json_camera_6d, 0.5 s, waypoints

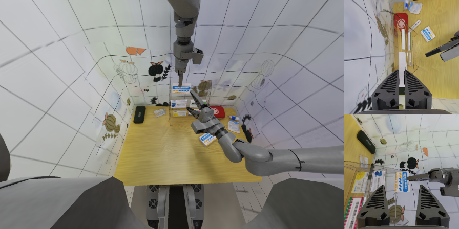R 106 -83 578, -45 -68 57, 2 -65 -76, 119. L 51 -197 618, 0 47 88, -4 88 -47, 17. Base. Head 0 53. Camera 745, 0 -60 -80
{"right": {"position": [0.106, -0.083, 0.578], "rotation": [-0.891, 0.329, -0.314, 0.025, -0.654, -0.756], "gripper": 0.119}, "left": {"position": [0.051, -0.197, 0.618], "rotation": [0.999, 0.038, -0.024, -0.045, 0.881, -0.471], "gripper": 0.017}, "base": [0.000, 0.000, 0.000], "head": [0.000, 0.930]}

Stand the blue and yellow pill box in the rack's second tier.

{"right": {"position": [0.116, -0.079, 0.561], "rotation": [-0.894, 0.327, -0.307, 0.020, -0.654, -0.756], "gripper": 0.120}, "left": {"position": [0.049, -0.220, 0.618], "rotation": [1.000, -0.021, 0.011, 0.023, 0.915, -0.403], "gripper": 0.014}, "base": [0.000, 0.000, 0.000], "head": [0.000, 0.930]}
